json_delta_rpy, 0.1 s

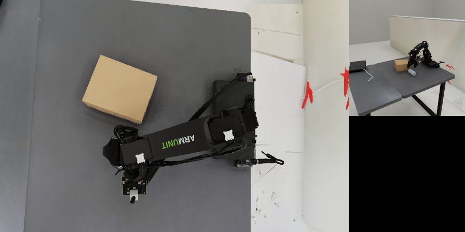R 154 46 50, 1 0 -100, 100 7 1, 46. Camera 140 31 416, -14 -11 -98, -99 -3 15

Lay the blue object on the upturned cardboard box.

{"arm": {"position": {"x": 1.3, "y": 1.2, "z": 0.4}, "rotation": {"roll": 0.2, "pitch": -0.5, "yaw": 0.4}, "grip": 0.57}}
